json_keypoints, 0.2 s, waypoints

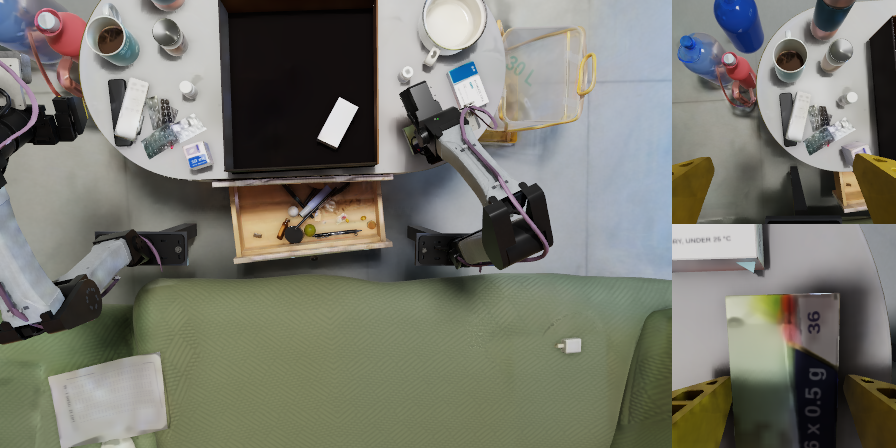R 282 -308 20, 12 -32 -94, -92 -39 1, 78. L 279 428 308, 48 0 -87, 1 -100 0, 94. Camera 151 2 1101, -8 -7 -99, 1 -100 7
{"right": {"points": [267.4, -270.0, 132.6, 327.3, -288.7, 19.3, 237.5, -327.0, 20.2]}, "left": {"points": [220.5, 427.6, 412.6, 279.4, 370.9, 307.8, 277.9, 485.3, 307.5]}}

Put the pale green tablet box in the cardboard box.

{"right": {"points": [268.2, -268.5, 129.9, 321.9, -289.7, 16.8, 245.7, -323.1, 17.5]}, "left": {"points": [220.5, 427.6, 412.7, 279.4, 370.8, 307.9, 277.9, 485.2, 307.5]}}
